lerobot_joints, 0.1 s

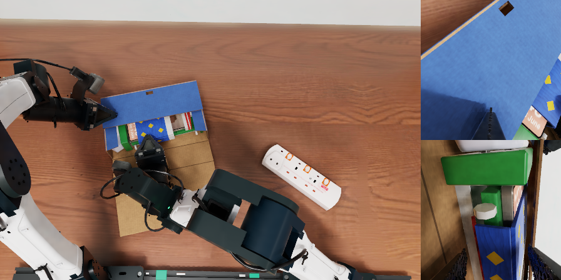R joints 66 132 64 41 46 -67, 323 165 43, 91 26 -33, 31 10 94, 50. L joints 19 117 76 -47 48 48, 392 266 80, 28 -68 -68, -57 -69 45, 0. Camera 43 1 750, 39 1 -92, 2 -100 -1
{"right_j1.pos": 66.4, "right_j2.pos": 131.9, "right_j3.pos": 63.9, "right_j4.pos": 41.4, "right_j5.pos": 45.6, "right_j6.pos": -67.0, "right_grip.pos": 49, "left_j1.pos": 19.0, "left_j2.pos": 117.5, "left_j3.pos": 76.5, "left_j4.pos": -46.9, "left_j5.pos": 47.6, "left_j6.pos": 47.7, "left_grip.pos": 0}

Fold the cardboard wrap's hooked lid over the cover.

{"right_j1.pos": 66.2, "right_j2.pos": 132.3, "right_j3.pos": 63.7, "right_j4.pos": 41.4, "right_j5.pos": 46.0, "right_j6.pos": -67.4, "right_grip.pos": 50, "left_j1.pos": 19.0, "left_j2.pos": 117.7, "left_j3.pos": 75.8, "left_j4.pos": -47.3, "left_j5.pos": 45.4, "left_j6.pos": 47.1, "left_grip.pos": 0}
